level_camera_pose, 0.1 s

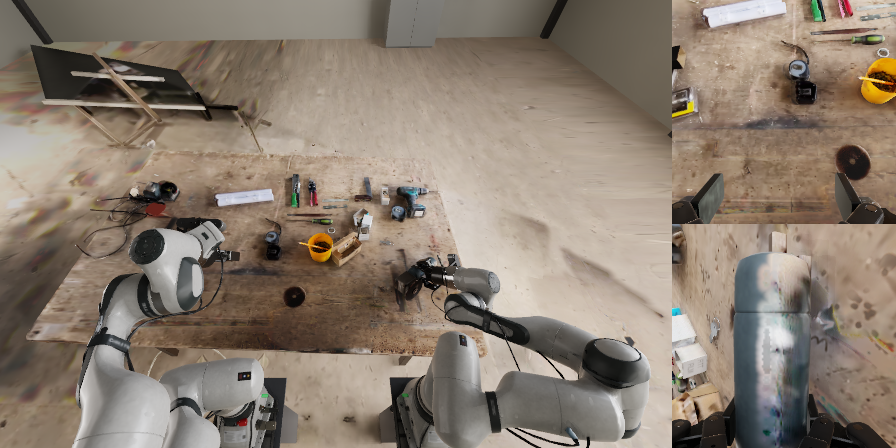R 345 1097 601, -51 70 50, 33 70 -64, 56. L -372 744 466, -1 87 49, 100 3 -4, 89. Camera 1149, -1 78 63, 100 1 0
R586774400449570550533570436056 L407686367499587549600503496089

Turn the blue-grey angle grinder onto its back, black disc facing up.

R584770403462585536543550425015
